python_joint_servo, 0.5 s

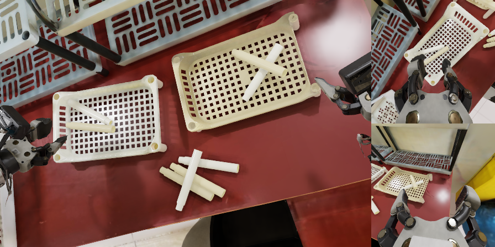R joints -119 -80 124 -124 -62 -36 22, 357 -355 201, 93 24 -28, 26 -97 2, 120. L joints 88 -55 -95 -104 53 -51 -50, 416 280 141, 47 -52 -71, -81 -58 -10, 39. Camera 169 -267 857, 23 30 -93, -22 -91 -35
right.servo_j([-2.068, -1.399, 2.161, -2.170, -1.086, -0.626, 0.381])
right.gripper.move(0.120)
left.servo_j([1.540, -0.957, -1.658, -1.812, 0.933, -0.888, -0.867])
left.gripper.move(0.039)

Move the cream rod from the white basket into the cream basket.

left.servo_j([1.059, -0.663, -1.001, -1.495, 1.045, -1.000, -0.450])
left.gripper.move(0.038)
